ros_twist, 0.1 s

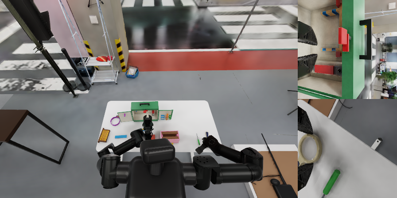R 328 -507 6, 24 -33 -91, 81 59 0, 61. L 538 66 161, 94 5 -34, 5 -100 0, 19. Camera -114 14 1263, 62 3 -79, 2 -100 -2

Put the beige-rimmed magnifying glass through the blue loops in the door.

right_twist: {linear: {x: 0.011, y: 0.001, z: 0.022}, angular: {x: 0.00, y: 0.00, z: 0.00}}
right_gripper: {position: 0.020}
left_twist: {linear: {x: -0.003, y: 0.010, z: 0.001}, angular: {x: 0.00, y: 0.00, z: 0.00}}
left_gripper: {position: 0.020}
